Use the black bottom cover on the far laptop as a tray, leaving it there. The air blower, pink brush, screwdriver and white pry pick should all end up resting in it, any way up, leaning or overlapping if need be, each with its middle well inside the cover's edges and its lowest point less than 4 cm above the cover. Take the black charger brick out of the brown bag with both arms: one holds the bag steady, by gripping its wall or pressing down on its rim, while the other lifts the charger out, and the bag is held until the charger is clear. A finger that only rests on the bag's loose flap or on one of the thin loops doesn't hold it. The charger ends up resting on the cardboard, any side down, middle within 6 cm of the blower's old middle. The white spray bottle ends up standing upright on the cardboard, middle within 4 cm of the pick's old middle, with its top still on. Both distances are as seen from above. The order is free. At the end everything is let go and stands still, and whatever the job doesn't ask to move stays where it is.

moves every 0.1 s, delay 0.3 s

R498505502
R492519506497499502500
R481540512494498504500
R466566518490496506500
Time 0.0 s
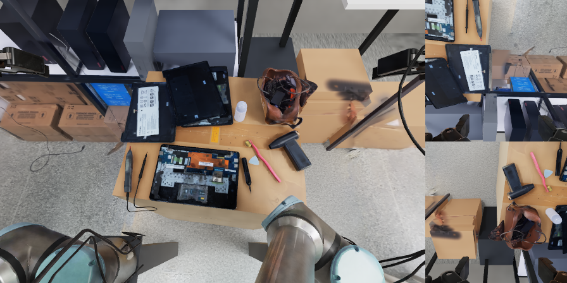C567 R591589323500589546400499502087 L407588326498588548400498499088

R448592520486495507500
R429616516483494507500
R439596510486495505500
R426609499484495504500
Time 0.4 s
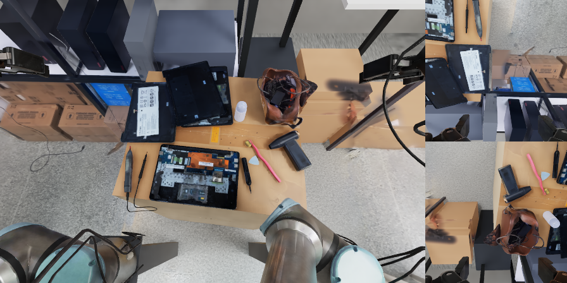C567 R584603327495592539400495499087 L407588326498588548400498499088

R415619484482494501500
R430596483485495500500
R421607468484494498500
R442578472488496498500
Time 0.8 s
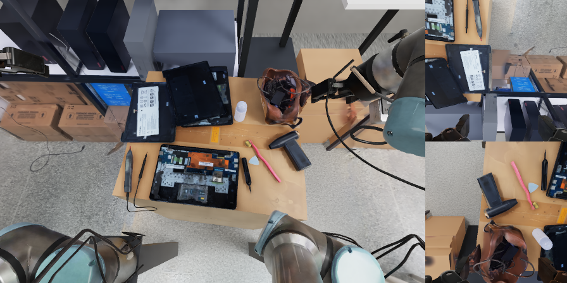C567 R569626329490595528401491496087 L407588326498588548400498499088

R434589456487495496500
R432595441486495494500
R446577449489496495500
R448579438489495493500
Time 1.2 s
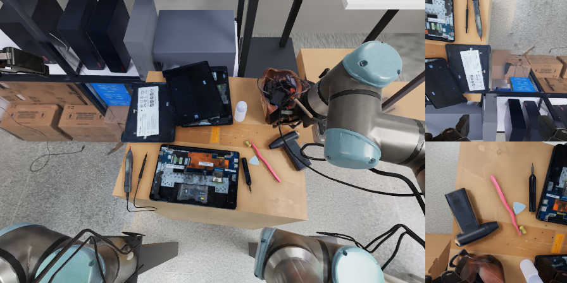C567 R550652321491599514401492492087 L407588326498588548400498499088

R456573434491495493500
R462566434492495492500
R472552444494496494500
R482535461496497495500
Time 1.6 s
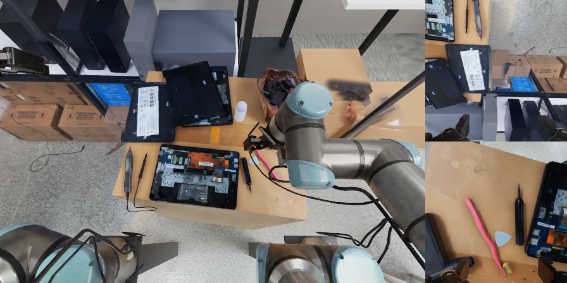C567 R538669309495600505401495490087 L407588326498588548400498499088

R490520476498498497500
R495510488
R498505494
R499502497
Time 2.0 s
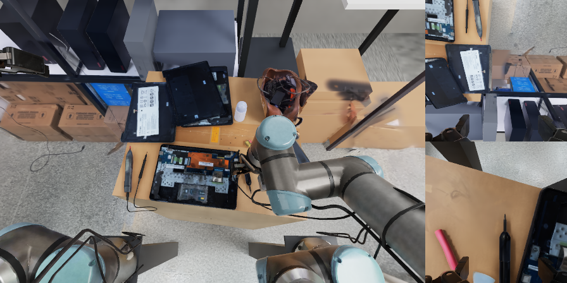C567 R531681297499600501401499486087 L407588326498588548400498499088

hold
hold
hold
hold
